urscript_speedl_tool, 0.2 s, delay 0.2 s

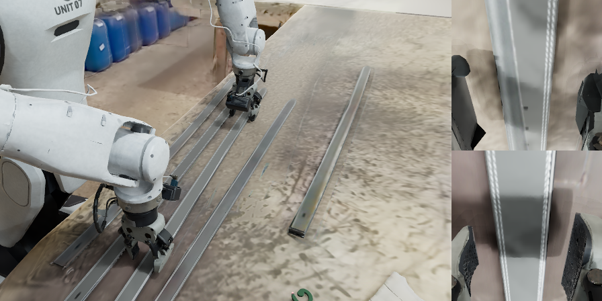R -152 592 516, 0 100 0, 94 0 -34, 57. L 58 589 1113, 0 100 0, -94 0 35, 62. Camera 606, 0 55 84, 100 0 0

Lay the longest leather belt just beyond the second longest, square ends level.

speedl(in_tool([0.000, -0.002, -0.001, 0.00, 0.00, 0.00]), a=5) # right
rq_move(134) # right
speedl(in_tool([-0.006, -0.003, -0.005, 0.01, -0.02, 0.00]), a=5) # left
rq_move(121) # left
